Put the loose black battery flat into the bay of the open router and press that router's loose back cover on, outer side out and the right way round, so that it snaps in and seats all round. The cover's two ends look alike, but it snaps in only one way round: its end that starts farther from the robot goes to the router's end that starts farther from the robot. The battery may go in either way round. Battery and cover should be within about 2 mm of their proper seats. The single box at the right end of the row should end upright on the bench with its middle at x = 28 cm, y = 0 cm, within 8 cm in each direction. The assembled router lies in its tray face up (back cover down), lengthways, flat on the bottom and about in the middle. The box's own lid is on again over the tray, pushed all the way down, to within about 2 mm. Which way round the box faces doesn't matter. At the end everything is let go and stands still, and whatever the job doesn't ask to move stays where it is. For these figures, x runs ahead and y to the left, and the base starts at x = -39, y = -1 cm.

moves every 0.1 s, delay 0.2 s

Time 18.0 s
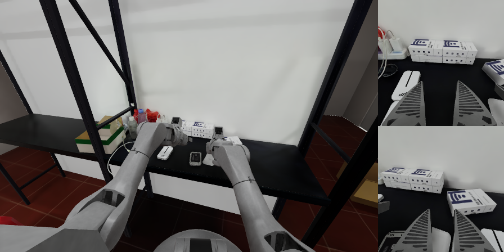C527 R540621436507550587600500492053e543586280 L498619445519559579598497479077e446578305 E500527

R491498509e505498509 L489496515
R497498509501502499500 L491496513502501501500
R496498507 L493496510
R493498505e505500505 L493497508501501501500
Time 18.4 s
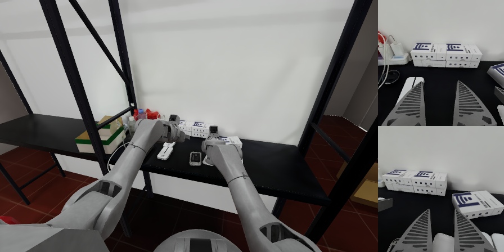C527 R538621439509548587599500489053e543584283 L495618451521557579597498476077e443575309 E500527

R495497504501501500500e508501505 L495497507
R501498505 L495498506501501501500
R499499504 L496498506
R497499503501501500500 L495498506
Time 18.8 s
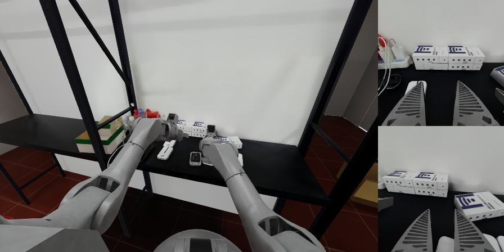C527 R535621441510548587599500489053e543584285 L494617453522557580597498475077e441572310 E500527

R496498503 L496497505501501501500
R498498502e507501504 L498498503
R500498501e508502503 L498499502
R505499502
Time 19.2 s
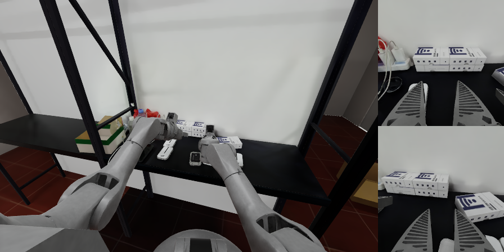C527 R533621442510548587599501488053e543583286 L493617455522556580596499474077e441571311 E500527

R502499501
hold
hold
B498502495
B496506490
